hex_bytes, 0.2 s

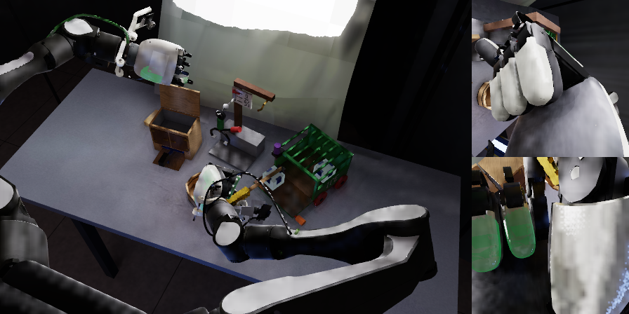R -1 801 526, 30 90 31, 52 12 -84, 17, tips 31 94 75, 35 54 80, 26 77 6, 42 73 -5, 58 70 -17. L -155 644 793, 16 91 39, 93 -1 -36, 39, tips 18 -101 73, 21 -41 88, 10 -74 11, 26 -74 1, 43 -74 -10. Camera 880, 0 77 63, 100 0 0

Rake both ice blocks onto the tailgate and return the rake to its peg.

7F37FD7FA800800800FFF80080080080080080080080080080080080080080080080080080080080080086D800800800800800800800800800800800800800800800
